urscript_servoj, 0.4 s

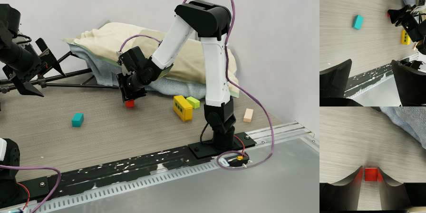R joints 35 99 41 21 21 14, 365 -110 30, 81 14 -57, 18 -98 0, 34. L joints -22 49 52 -46 14 -39, 199 155 205, 56 -49 -67, -1 -81 58, 87. Camera -699 160 580, 83 -31 -47, -35 -94 0
servoj([0.6092, 1.7235, 0.7196, 0.3601, 0.3626, 0.2501]) # right
rq_move(155) # right
servoj([-0.3914, 0.8581, 0.9089, -0.8058, 0.2479, -0.6772]) # left
rq_move(1) # left

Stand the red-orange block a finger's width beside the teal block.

servoj([0.6084, 1.7412, 0.7357, 0.3604, 0.3476, 0.2544]) # right
rq_move(161) # right
servoj([-0.3961, 0.8614, 0.9148, -0.7801, 0.2235, -0.6838]) # left
rq_move(2) # left
